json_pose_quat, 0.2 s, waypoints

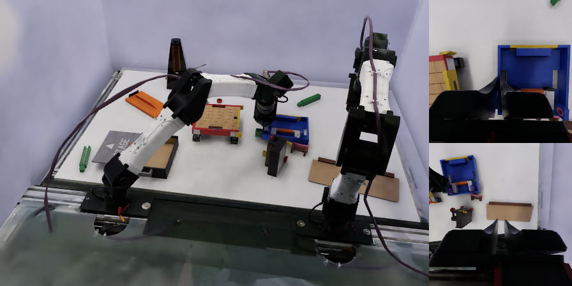R 248 -348 226, 57 -8 -82, -15 -99 -1, 14. L 432 -98 35, 67 -3 -74, -5 -100 0, 6. Camera -714 -79 863, 77 11 -63, 14 -99 0
{"right": {"position": [0.248, -0.348, 0.226], "rotation": [0.019, 0.951, -0.075, 0.301], "gripper": 0.014}, "left": {"position": [0.432, -0.098, 0.035], "rotation": [0.009, 0.932, -0.021, 0.360], "gripper": 0.006}}

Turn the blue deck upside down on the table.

{"right": {"position": [0.248, -0.348, 0.225]}, "left": {"position": [0.452, -0.096, 0.046], "rotation": [-0.004, 0.909, 0.008, 0.417], "gripper": 0.000}}
